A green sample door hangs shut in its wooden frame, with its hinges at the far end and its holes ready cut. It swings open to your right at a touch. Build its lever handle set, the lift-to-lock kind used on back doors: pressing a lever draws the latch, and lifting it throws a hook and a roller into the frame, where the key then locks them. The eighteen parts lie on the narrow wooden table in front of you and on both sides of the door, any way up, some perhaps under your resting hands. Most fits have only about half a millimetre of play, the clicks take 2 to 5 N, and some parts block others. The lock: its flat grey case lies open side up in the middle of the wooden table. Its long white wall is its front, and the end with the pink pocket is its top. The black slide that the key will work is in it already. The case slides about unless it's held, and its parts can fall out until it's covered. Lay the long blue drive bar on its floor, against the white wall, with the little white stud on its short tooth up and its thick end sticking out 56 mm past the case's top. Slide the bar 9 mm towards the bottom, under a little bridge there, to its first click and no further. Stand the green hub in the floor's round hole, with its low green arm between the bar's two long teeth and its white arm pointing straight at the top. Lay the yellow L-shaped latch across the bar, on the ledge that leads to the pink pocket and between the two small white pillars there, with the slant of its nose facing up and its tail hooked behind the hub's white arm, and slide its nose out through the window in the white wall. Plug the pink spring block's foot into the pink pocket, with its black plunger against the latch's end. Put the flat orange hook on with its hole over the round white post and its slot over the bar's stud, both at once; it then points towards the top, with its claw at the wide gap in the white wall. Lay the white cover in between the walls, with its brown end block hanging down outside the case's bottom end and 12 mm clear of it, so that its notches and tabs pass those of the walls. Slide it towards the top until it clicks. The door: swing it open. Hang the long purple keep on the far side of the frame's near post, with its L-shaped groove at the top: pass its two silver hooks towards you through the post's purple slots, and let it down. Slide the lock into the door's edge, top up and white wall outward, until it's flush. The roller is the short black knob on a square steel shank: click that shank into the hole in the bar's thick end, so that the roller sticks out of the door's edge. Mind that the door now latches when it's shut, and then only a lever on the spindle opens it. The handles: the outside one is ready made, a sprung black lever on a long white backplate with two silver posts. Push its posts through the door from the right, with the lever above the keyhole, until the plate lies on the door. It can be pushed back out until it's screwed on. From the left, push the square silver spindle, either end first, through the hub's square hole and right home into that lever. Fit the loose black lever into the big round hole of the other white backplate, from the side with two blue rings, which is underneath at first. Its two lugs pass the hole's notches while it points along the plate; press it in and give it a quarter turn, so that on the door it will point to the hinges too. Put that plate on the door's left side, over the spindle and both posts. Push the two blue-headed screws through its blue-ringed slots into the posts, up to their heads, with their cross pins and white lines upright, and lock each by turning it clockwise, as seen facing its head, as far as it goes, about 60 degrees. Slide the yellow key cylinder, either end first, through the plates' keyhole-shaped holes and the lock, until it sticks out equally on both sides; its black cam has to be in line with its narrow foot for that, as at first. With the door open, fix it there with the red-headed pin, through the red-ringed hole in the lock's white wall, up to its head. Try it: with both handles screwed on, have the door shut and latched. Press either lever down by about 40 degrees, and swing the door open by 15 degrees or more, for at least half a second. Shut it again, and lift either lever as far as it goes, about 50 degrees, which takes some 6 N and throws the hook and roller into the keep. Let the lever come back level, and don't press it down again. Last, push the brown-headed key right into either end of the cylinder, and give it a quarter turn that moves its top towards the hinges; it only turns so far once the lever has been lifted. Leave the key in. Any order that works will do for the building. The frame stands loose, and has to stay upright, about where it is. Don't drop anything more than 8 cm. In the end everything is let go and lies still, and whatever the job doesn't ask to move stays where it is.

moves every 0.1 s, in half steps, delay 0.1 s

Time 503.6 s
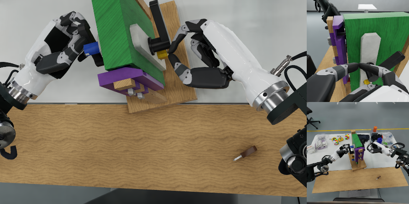C577 R476647281404527501500498600000e552632192 L439645295588455510506533594018e352626224

R530534471506494477525 L502498496
R525544462507490469525 L502498496
R526548459507488465515 L502498496
R528548459509488463505 L502498496
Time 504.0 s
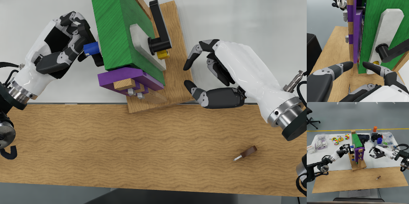C577 R481656274411546496492493599017e557628188 L439645295588455510506533594018e352626224

R528548459509490465500 L502498496
R526548459509490465500 L502498496
R526548459509488465500 L502498496
R526546459509488465500 L502498496
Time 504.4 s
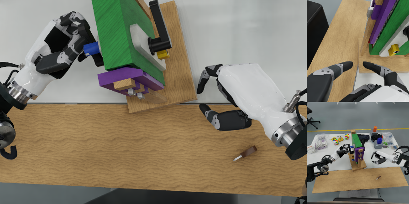C577 R486666265427568493481490598017e560624184 L439645295588455510506533594018e352626224

R526546459509490465500 L502498496
R526546459509490465500 L502498496
R524546460509490465500 L502498496
R524546460509490467500 L502496496
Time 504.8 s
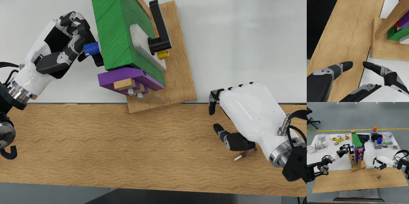C577 R490677256449585493470489595017e563621181 L439645295588455510506533594018e352626224

R524546458509488467500 L502496496
R524546458507488465500 L502498496
R522546460509490467500 L502498496
R522546460509490467500 L502498496
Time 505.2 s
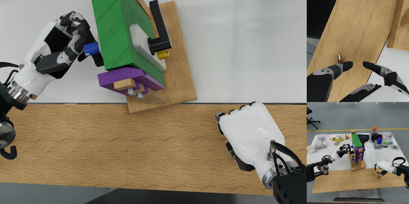C577 R495687248473596496459492591017e564620179 L439645295589455510506533594018e352626224

R520548458507490467500 L502496496
R517542464507490471500 L502496496
R510530475504494482500 L502498496
R505528488501498492500 L502498496
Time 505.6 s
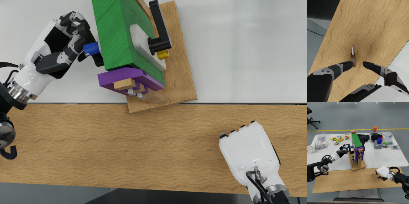C577 R499696241493600500452497588017e563622177 L439645295589455510506533594018e352626224

R501530494500498496500 L502496496
R502530496 L502496496
R502524498502500498500 L502498496
R502520496 L502498496
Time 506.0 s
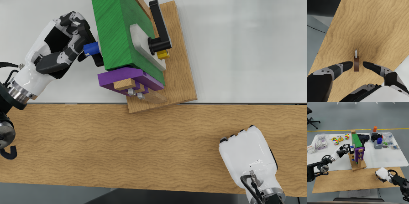C577 R499701240496600501450497587017e562624177 L439645295589455510506533594018e352626224

R502516496 L502496496
R502514498500500498500 L502496496
R502512500 L502498496
R502512500 L502498496
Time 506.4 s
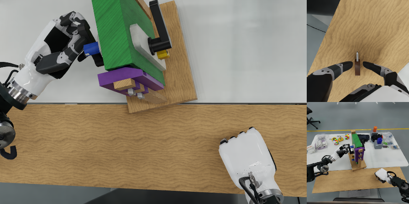C577 R499704239497600501450498587017e561625177 L439645295589455510506533594018e352626224

R502512500 L502496496
R502510498 L502496496
R502504500 L502496496
L502496496
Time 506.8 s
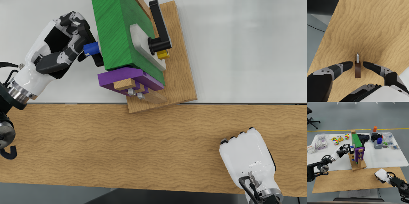C577 R500705239497600501450498587017e560626177 L439645295589455510506533594018e352626224

L502496496
L502496496
L502496496
L502496496
L502496496
L502496496
R500506500 L502500502490502497490
R500514500500500498500 L501504508477500494490
R500518498 L501508510471500493490
R500516500 L499508510467502493490
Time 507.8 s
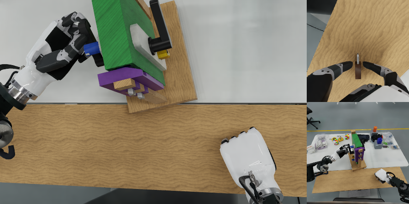C577 R500708239498600501451498587017e560627177 L439647297587454518506546589018e351625224

R500516498 L499510512465502491490
R498516498 L499510510465502491490e494498497
R498514498500500500488e499498514 L499510510465502493490
R498510498500500500488e501496516 L499512510465500491490
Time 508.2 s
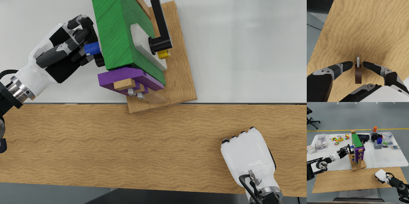C577 R500711238497600500450499587017e559628178 L438651300584456530510568573018e350624224

R503500510502500498493 L501512508467500491490
R502500504 L501512508467502493490
L499510506469502493490
L499508506475500494490
